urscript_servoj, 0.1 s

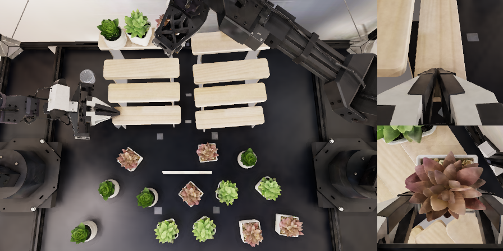R joints -33 34 -44 -1 80 2, 321 27 226, 19 28 -94, 83 -56 0, 50. L joints 68 13 67 -109 64 170, 171 205 65, 3 -92 -38, -100 -3 0, 0. Camera -4 -4 713, 21 0 -98, 0 -100 0
servoj([-0.5699, 0.6010, -0.7647, -0.0245, 1.3911, 0.0339]) # right
rq_move(35) # right
servoj([1.1876, 0.2292, 1.1688, -1.9017, 1.1098, 2.9688]) # left
rq_move(255) # left

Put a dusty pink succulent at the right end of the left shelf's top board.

servoj([-0.5755, 0.5985, -0.7619, -0.0237, 1.3857, 0.0318]) # right
rq_move(125) # right
servoj([1.1840, 0.2391, 1.1805, -1.9041, 1.0898, 2.9733]) # left
